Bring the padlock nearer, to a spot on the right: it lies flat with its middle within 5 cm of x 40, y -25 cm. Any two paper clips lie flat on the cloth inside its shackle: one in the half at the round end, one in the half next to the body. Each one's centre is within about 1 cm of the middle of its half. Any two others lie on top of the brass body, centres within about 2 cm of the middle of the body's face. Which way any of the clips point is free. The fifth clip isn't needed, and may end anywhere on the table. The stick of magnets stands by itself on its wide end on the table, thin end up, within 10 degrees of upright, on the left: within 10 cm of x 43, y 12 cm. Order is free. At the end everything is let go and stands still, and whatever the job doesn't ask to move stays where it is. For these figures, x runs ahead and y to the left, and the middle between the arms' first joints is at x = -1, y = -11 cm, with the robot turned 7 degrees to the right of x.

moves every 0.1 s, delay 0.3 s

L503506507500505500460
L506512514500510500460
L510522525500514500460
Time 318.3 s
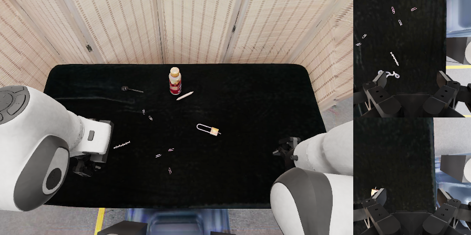C567 R572640269501600501491501400085e559558150 L445642281501600502492502400085e435558162

L514531533499516501460
L513530531498513501465
L514533534497512501473
L514533538498512501482
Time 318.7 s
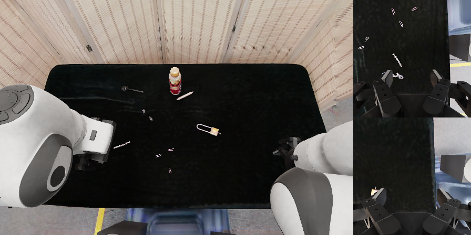C567 R572640269501600501491501400085e559558150 L446643284501600504485504401061e435557165

L514535541499513501491
L511528533498510501500
L511530533498510501500
L512531535499511501500
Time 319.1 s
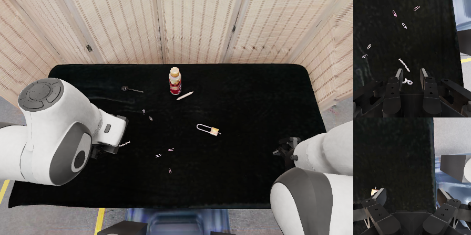C567 R572640269501600501491501400085e559558150 L451653294501600503472503404030e436552179

L513534539499512500500
L510529532499510500500
L511531534498510501500
L512533535499510501500
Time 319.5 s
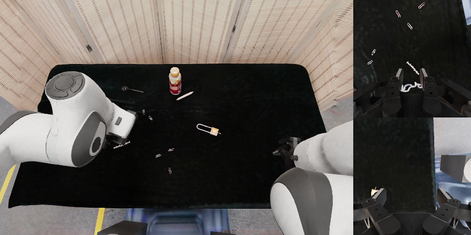C567 R572640269501600501491501400085e559558150 L453659301501600502465503406030e437550190

L514536539499511501500
L511531532499509500500
L512534533499510501500
L512536535499511500500
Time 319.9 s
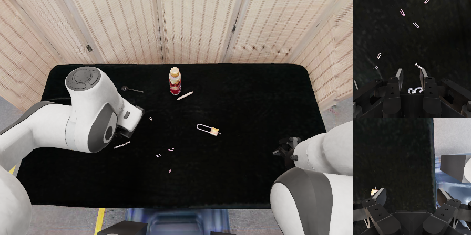C567 R572640269501600501491501400085e559558150 L456667309501600502457502410030e439550203

L514539538500512500500
L512533531500509500500
L513535531499509500500
L514537532499510500500
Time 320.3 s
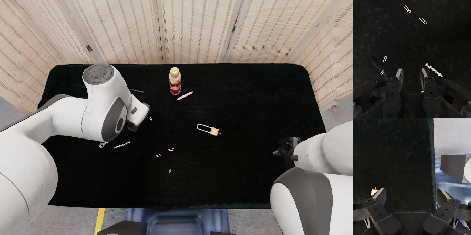C567 R572640269501600501491501400085e559558150 L459675317501600501449501414030e441551215

L515540536500511500500
L513534530500509500500
L513538530500510500500
L513540529500511500500
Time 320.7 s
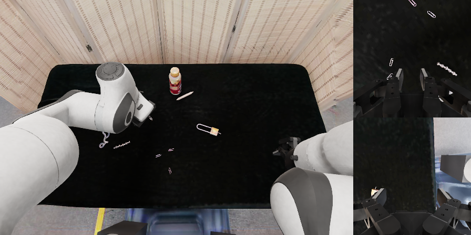C567 R572640269501600501491501400085e559558150 L462683324501600500442501419030e444555227

L514540529500511500500
L511533524500509500500
L510531521500509500500
L508528518500510500500
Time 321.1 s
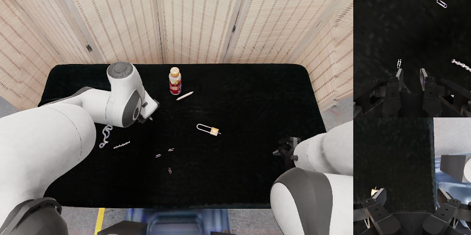C567 R572640269501600501491501400085e559558150 L464692331500600500435500424030e446560237

L506526516500510501500
L505524514501509501500
L504520512501508501500
L503518510501508500500
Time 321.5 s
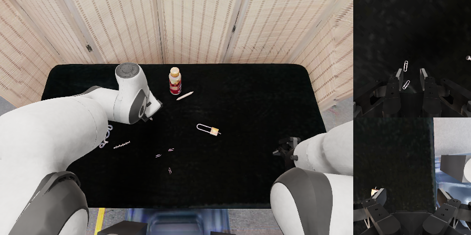C567 R572640269501600501491501400085e559558150 L467699335501600499429500430030e448565245

L503517508501509500500
L502516508501509500500
L501516507501509500500
L500515507501507500500
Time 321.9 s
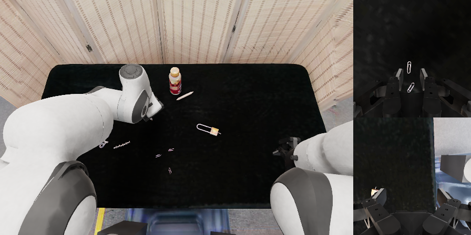C567 R572640269501600501491501400085e559558150 L467704337500600499424500435030e448567248

L500514506501505500500
L500512506500503500500
L500510505
L500508505
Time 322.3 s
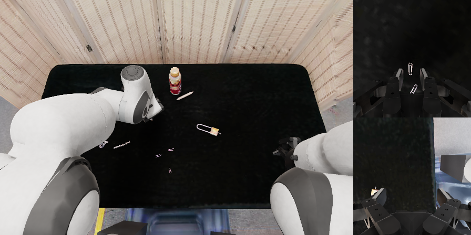C567 R572640269501600501491501400085e559558150 L468706338500600499421500439030e449569250

L500507505
L500507505
L500507504
L500507504
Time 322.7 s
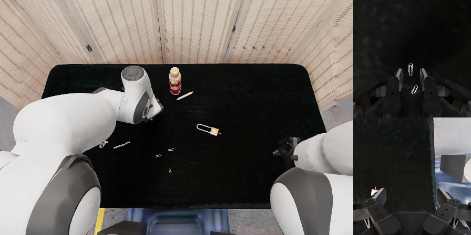C567 R572640269501600501491501400085e559558150 L468707338500600499420500440030e449569251

L500507504
L500507504
L500507504
L500507503
L500507503
L500505503
L500503502
L501502502
L501501502
L500501502
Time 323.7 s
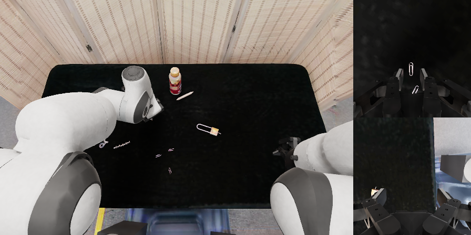C567 R572640269501600501491501400085e559558150 L468708339500600499420499441030e448570252

L500502502
L500502501
L500502501
L500502501
L500502501
L500502501
L500502501
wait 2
L501501499
L502503498
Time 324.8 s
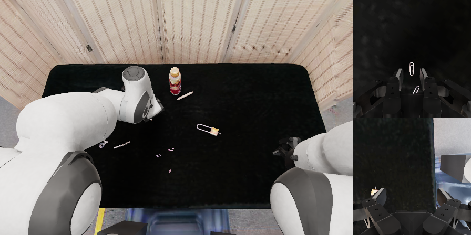C567 R572640269501600501491501400085e559558150 L468709339500600499419500441030e448571252

L502505497
L502507497
L501508497
L500508497
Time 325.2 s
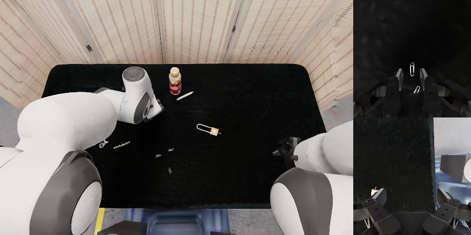C567 R572640269501600501491501400085e559558150 L468709339500600499419500441030e448571253

L500507498
L500506498
L500504498
L500502499
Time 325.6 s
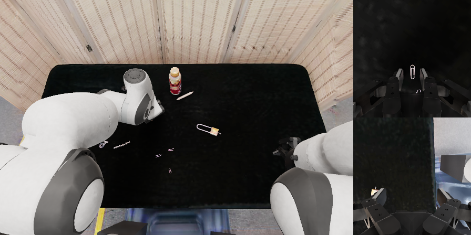C567 R572640269501600501491501400085e559558150 L468712339500600499419500441030e448572254

hold
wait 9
L500501499501500501470
L500501499501500501470
L500501498500499501472
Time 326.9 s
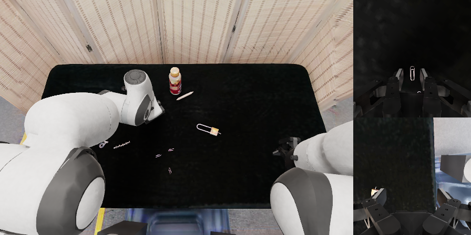C567 R572640269501600501491501400085e559558150 L468713338500600499419500442030e449572254

L499502497500499500481
L500502497500499500490
L500502497500499500493
L500502497500499500493
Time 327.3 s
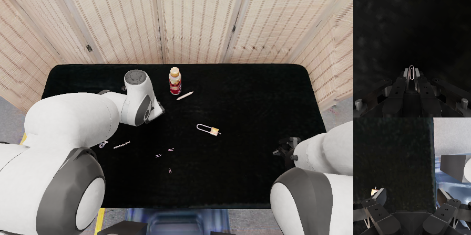C567 R572640269501600501491501400085e559558150 L469712339500600500419500442009e449572254

L500502497500499500493
L500502497
L500502497
L500502497
L500502497
L501493496500496500493
L503485495500494500493
L514478487500490500493
L525471479500487500493
L524471478499488500493
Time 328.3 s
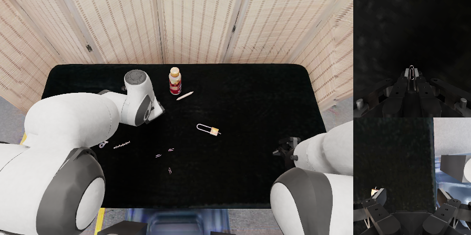C567 R572640269501600501491501400085e559558150 L469712339500600500419500441007e449572254

L528472472499489500493
L529475467498488500493
L531477463498488501493
L534480461498487501493
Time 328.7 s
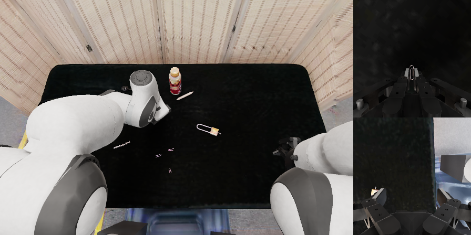C567 R572640269501600501491501400085e559558150 L475709337500600501426501433007e451570251

L536481460498487501493
L535483461498487500493
L522484470498491500493
L521486471498491500493
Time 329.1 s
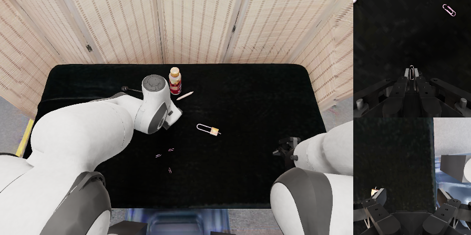C567 R572640269501600501491501400085e559558150 L486706330500600501434501425007e454567247

L523487470499489500493
L530488467499488500493
L524488472499491500493
L526489471499491500493
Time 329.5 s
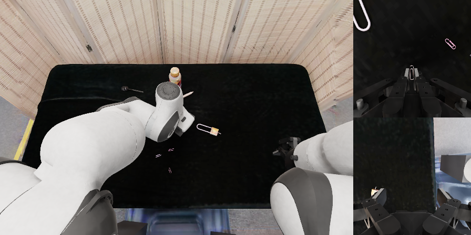C567 R572640269501600501491501400085e559558150 L496705322500600501441501420007e458566243

L527490471499490500493
L531492468499488500493
L523491474500491500493
L526493473500490500493
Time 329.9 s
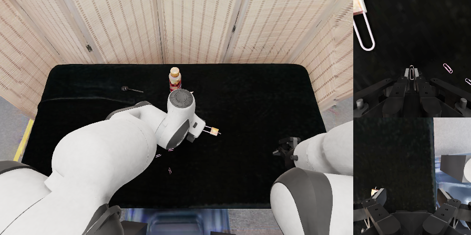C567 R572640269501600501491501400085e559558150 L505705315500600500448500415007e461565241

L527495473500489500493
L528496473500488500493
L527498474500488500493
L524500477500488500493
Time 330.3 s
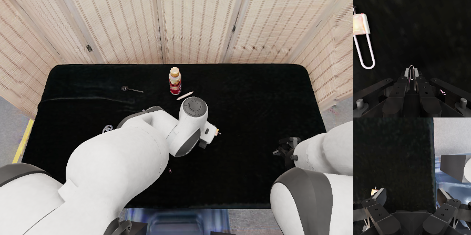C567 R572640269501600501491501400085e559558150 L515706308499600500456500410007e465565239

L519502482500489500493
L512502487500491500493
L508504491500490500493
L506505494500489500493
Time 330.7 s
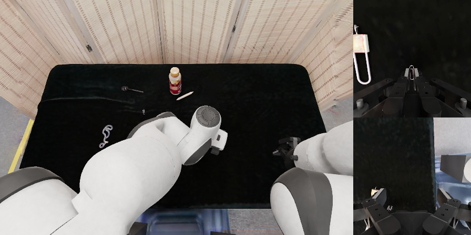C567 R572640269501600501491501400085e559558150 L523706302499600500466500406007e468565237

L505505495500489500493
L503504497500492500493
L502503498500495500493
L501502500500496500493
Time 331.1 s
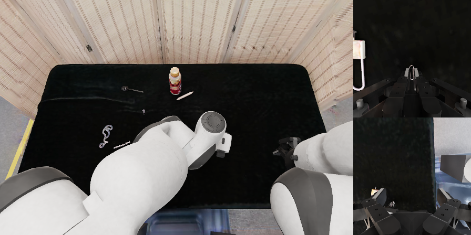C567 R572640269501600501491501400085e559558150 L527709299500600500475500403007e470566236

L500501500
L500501501
L501501500
L501500500
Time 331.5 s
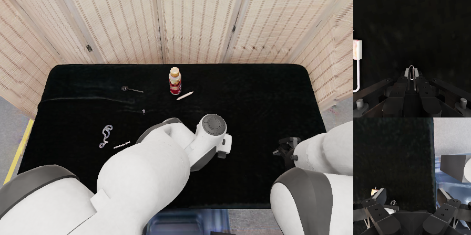C567 R572640269501600501491501400085e559558150 L527711298500600500479500402007e471567237

L501500500
hold
L501498501
L501497501
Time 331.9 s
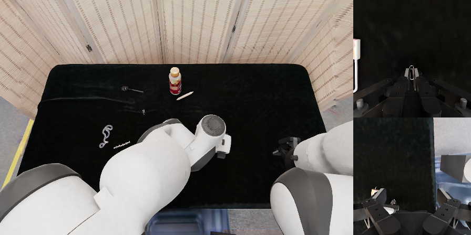C567 R572640269501600501491501400085e559558150 L527712298500600500480500402007e472568238

L501497501
L501497501
L501497501
L501497501
L501497501
L501497501
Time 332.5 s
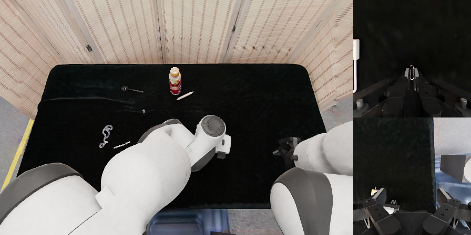C567 R572640269501600501491501400085e559558150 L527712298500600500480500402007e472568238

L501497501
L501497501
L501497501
L501497501
L501497501
L501497501499499500523
L501497501499499500523
L501497501499499500523
L501497500499499500514
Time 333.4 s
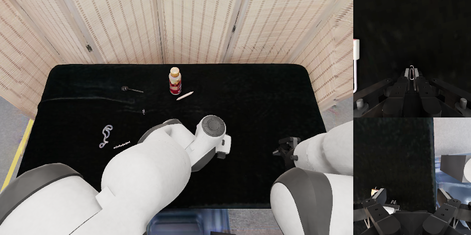C567 R572640269501600501491501400085e559558150 L527712298499600500480500402007e472568238

L501497500499499500506
L502498500
L502498500
L502498500
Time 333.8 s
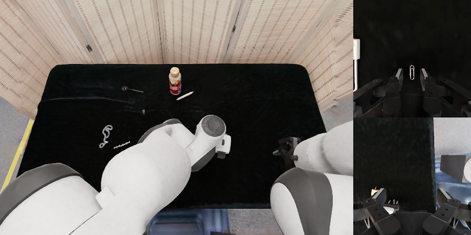C567 R572640269501600501491501400085e559558150 L527712298499600501480500402030e472568238

L501498500
L501498499
L501498499
L501498499
R493505503500499500460 L499490499499498499500
R485510506500497500460 L497481499499497497500
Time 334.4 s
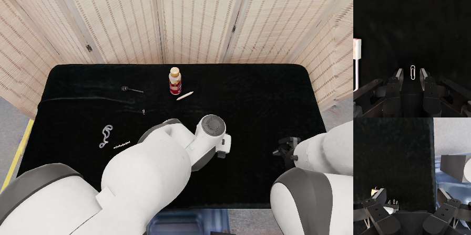C567 R572640269501600501491501400085e559558150 L527712298500600501481501402030e472568238

R474517511500496500460 L483474500500494494500
R463524515500495500460 L470469501500493491500
R466523513500496501467 L466471499500495492500
R464526514500498501477 L457475497501495492500
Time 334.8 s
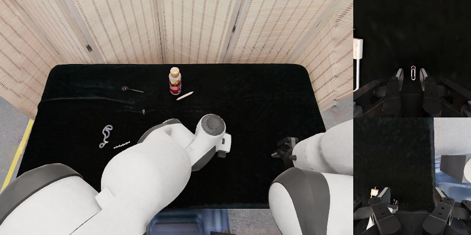C567 R571641269501600501492501400067e559558151 L528711299501600500483501401030e471567237

R464527514500499502487 L453478494501496492500
R461529516500499502500 L451480492501495492500
R458531516500498501500 L447482492501495492500
R457532517 L446483493501496492500
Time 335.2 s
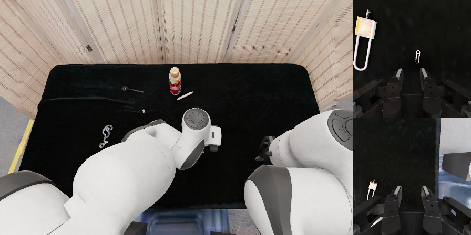C567 R562646273502600500498500400032e560555156 L520706302508600501491502400030e465563235

R456533517500499501500 L445484493502496491500
R467525512 L460487492502498494500
R467525512500499502500 L460488492502498494500
R466524514 L460489493502497494500
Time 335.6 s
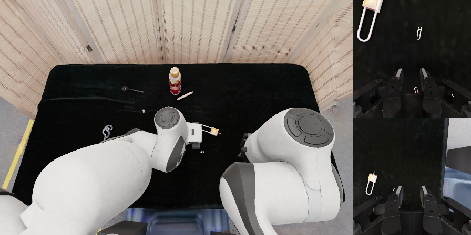C567 R551654277502600501501501400030e560553164 L506703302516599502499502400030e458559232

R461526517500499502500 L455489494502496492500
R467521514 L463491494502498494500
R465523515 L460491494502498495500
R464524517499499502500 L460491494502498494500
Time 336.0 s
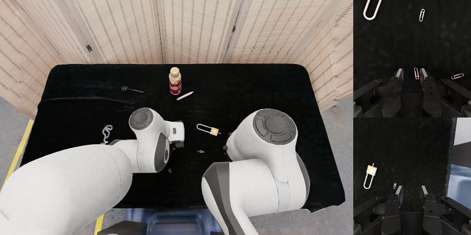C567 R543661280502600501504501400030e559551171 L494702302522597504505503400030e452557229

R460527518 L456492494502497493500
R467522515 L465492493502498494500
R466525515499499502500 L464492493501498494500
R465526516 L463492493500498493500
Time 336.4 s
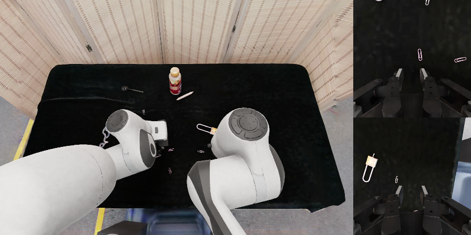C567 R534667284502600501506501400030e558550180 L482701303527596507511504401030e449556228

R462529518500499501500 L458492494500497491500
R469524514 L467492494500498492500
R469526515500499500500 L466493494501498492500
R468528517500498499500 L466494494501498491500
